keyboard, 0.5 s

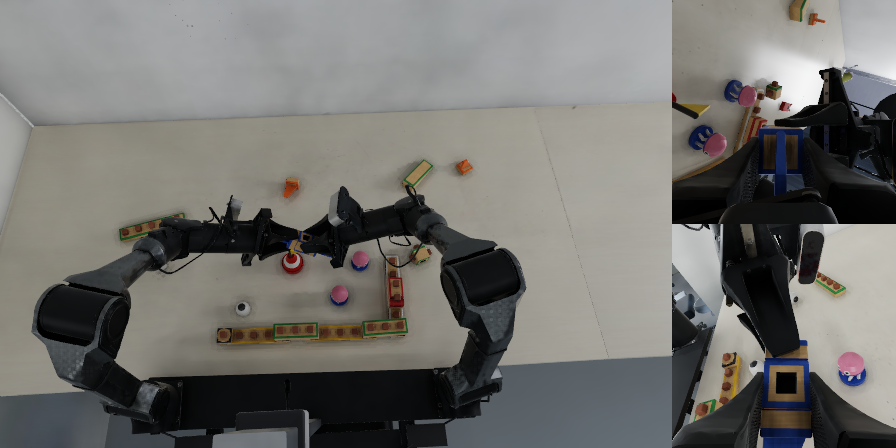R -51 846 330, -91 41 -8, 8 36 93, 31. L -93 842 331, 89 43 16, 37 -88 30, 31. Camera 1013, 1 92 40, 100 -1 0

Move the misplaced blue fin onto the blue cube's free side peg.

R> a3 r3 s2 j1 x31 L> d1 r2 s2 e1 l1 x31
